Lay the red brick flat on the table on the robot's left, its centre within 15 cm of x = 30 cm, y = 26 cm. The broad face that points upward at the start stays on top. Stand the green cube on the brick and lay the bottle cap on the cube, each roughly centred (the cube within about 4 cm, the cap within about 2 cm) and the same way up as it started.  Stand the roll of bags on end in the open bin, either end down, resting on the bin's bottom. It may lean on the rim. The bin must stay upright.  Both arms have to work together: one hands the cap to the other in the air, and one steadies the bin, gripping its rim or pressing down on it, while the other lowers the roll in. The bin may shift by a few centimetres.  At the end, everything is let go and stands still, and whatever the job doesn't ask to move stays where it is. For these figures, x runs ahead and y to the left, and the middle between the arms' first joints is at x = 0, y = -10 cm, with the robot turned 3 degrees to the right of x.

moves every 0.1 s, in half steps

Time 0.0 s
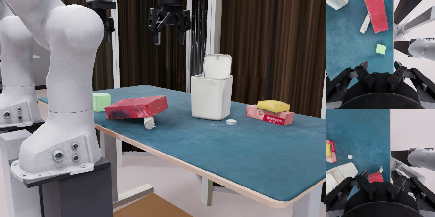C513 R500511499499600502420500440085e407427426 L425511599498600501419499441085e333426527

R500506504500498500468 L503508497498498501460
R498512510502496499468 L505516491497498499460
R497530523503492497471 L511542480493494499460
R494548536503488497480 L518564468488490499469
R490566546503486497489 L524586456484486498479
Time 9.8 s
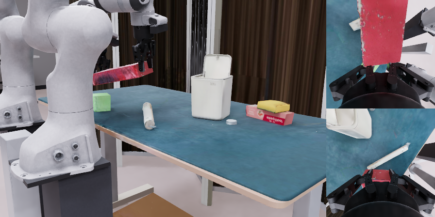C513 R477535560503599514455514412053e434418455 L425547590505594466451472417041e351419545

R396510615493486514500 L453454547498486505500
R397516617491488515500 L456460548498486505500
R396518615491488515500 L457464550498488505500
R408520592492490512500 L474468534498492505500
R408522592492492512500 L474470536497492503500
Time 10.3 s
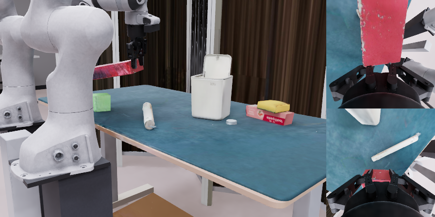C513 R468534575499599514462512408053e439420465 L413545601504594466460471413041e349419544

R404522594492490512500 L473472538497492503500
R398520604490490511500 L467474548497492503500
R406520589492492510500 L478476539497494503500
R403522592492492510500 L477480541495494504500
R402524595492490510500 L476482544495492504500
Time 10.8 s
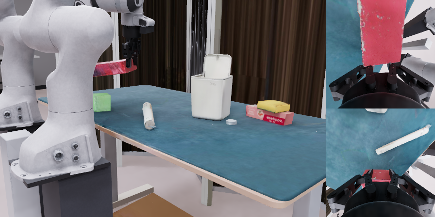C513 R461535587495599513467510406053e442423474 L405543610504594466465470411041e349419545

R395524603492490510500 L468484552496490506500
R404522588492492510500 L479486540495492504500
R402528588492490510500 L477492541495492504500
R401534591492490510500 L478498543494492505500
R395538598492488510500 L473502547494490507500
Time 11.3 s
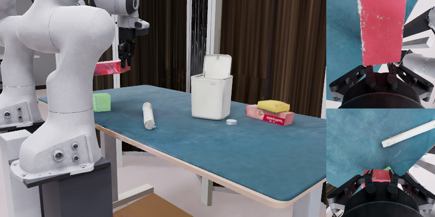C513 R454537600492599511472509404053e446427485 L396543619504594466471469410041e351419549

R392550602492488512500 L470514551494490507500
R394560601492488512500 L472524550494490507500
R395568598492488512500 L474534549494490507500
R400576594492488512500 L479546547496490506500
R401582591492488512500 L483556545496490506500
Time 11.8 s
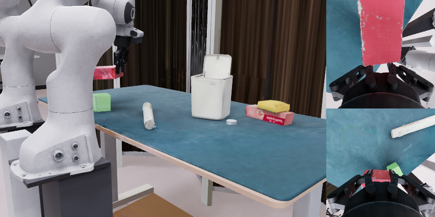C513 R445546613488599508479506402053e448436499 L386549628503593464479465408041e356419557

R404584588492488512500 L487562543496490506500
R416566571494490511500 L498548534497492503500
R418566570494490511500 L502550534499490503500
R418566572494488511500 L502552534498490501500
R416572576496488511500 L499560538498490501500
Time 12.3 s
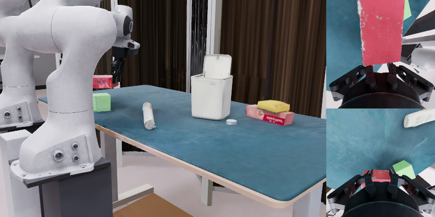C513 R440558623485599506485503401053e450448510 L379559634501593463486464408041e363421568

R421558562496490511500 L507546530498492501500
R421566562496490511500 L507554530498492501500
R423566559496490511500 L511554528498492501500
R425564558496490511500 L512554527497492499500
R428564550496492511500 L514554522497492499500
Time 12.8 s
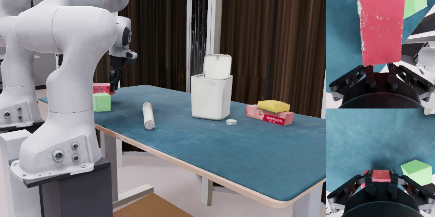C513 R435568630483598504489502401053e450459518 L374568638501593463491463408041e368424578

R431558542497494508500 L519550518
R437550535497494508500 L526544514
R441538529497496508500 L529534511
R445530523499496507500 L534528507
R447524519499498507500 L537524503
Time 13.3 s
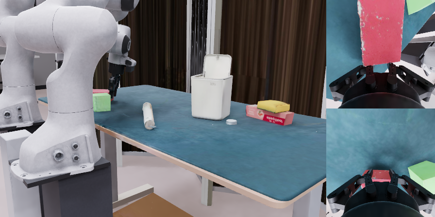C513 R433577634482598503491501400053e449467523 L372576641501593462493462408041e373428585

R448522517498498505500 L538522502
R450522516498498505500 L538522502
R450520516498498505500 L538518501
R449522514498498505500 L538516501
R449524512498498505500 L539516500
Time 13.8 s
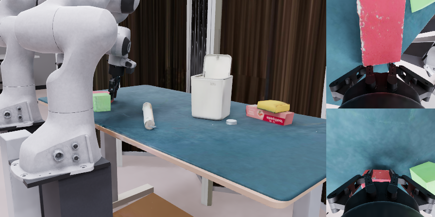C513 R433579634482598503491501400053e449469524 L371579641501593462493463408041e374430587

R449524512499498507500 L539512500
R449522512499498507500 L539510500
R449522512499498507500 L539508500
R449522512499498507500 L539508500
R449522512499498507500 L539508500
R449522512499498507500 L539508500
R449522512499500507500 L539508500
R448522511499500507500 L539508500
R467518510499500507500 L521504502
R486514508499500507500 L502500504
R503510507499500507500 L484496503
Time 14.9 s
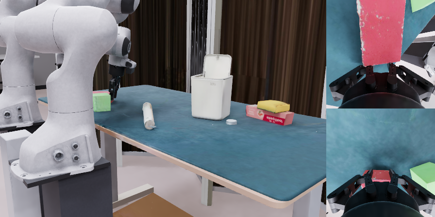C513 R433579635482598503492501400053e449469524 L371580641501593462493463408041e374430588

R521506503499500507500 L465492505
R520494504499500507500 L469488503
R518482505498500505500 L474484501
R513454505498502505500 L484480498
R510426502 L491478495
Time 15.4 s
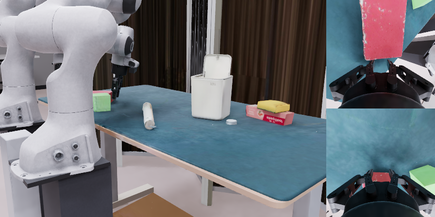C513 R436578635481598503493502400053e450469523 L368579642502593463493463407041e373430588

R506426499 L493478494
R507412497497502503512 L492476493
R506406495495504504512 L491476491
R506400493495504504509 L491474489
R506424493495504502500 L490476487
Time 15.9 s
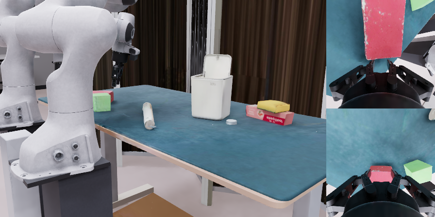C513 R437561636480598504492502400065e450462520 L368577643503593464493464407041e372429587

R506422493496506502500 L492472486
R503420492495508502500 L493470484496500502500
R503410492495510502500 L492466482
R504426494495510502500 L492470482
R504420494496510502500 L493468479
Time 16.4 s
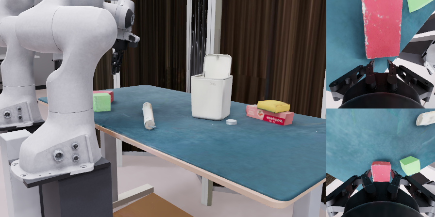C513 R437547636481598504491502400065e449456517 L368574644504593465492465407041e371428585

R504416494495510504500 L494468476495496504500
R504408494495510504500 L496466476495496504500
R504426494495510502500 L496470476497496503500
R505422496496510502500 L498470472497496503540
R505418496495510502500 L501472469497496503540
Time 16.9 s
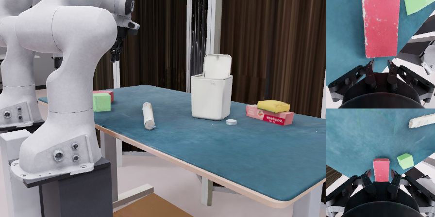C513 R437532636480598505489503401065e449452514 L369571643504594465493465406049e369426582

R503408497495512502500 L503470468498496505540
R503428497495510502500 L502474471498496505532
R510424493496512502500 L506472469498496505522
R514422487496512502500 L508472465500496504513
R516424486495512502500 L510472465500494504500
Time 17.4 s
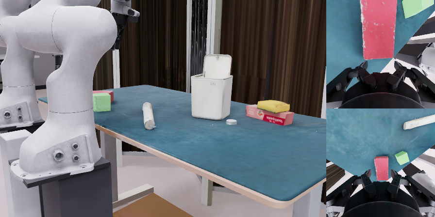C513 R437520635480598505486503401065e448450512 L370569641504594466495466406085e368425579

R537430470495512502500 L514470463500494504500
R555440457495512502500 L516468462502494504500
R557460457496512502500 L511472466502494504500
R565478444496512502500 L514476463502494505500
R568492432494510501500 L517480464502494505500
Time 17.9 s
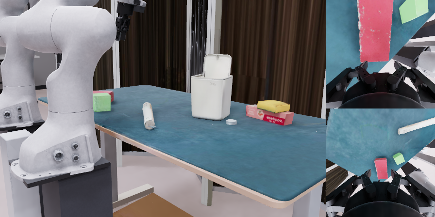C513 R446509631480598506480502402065e450444507 L374565638504594467498467406085e365422573

R574500425496508500500 L520484462504492505500
R558502439497506499500 L515486469504494505500
R560502438 L515488471506494504500
R563504436500506500500 L517488470507494506500
R572504430500508500500 L521490469507494506500
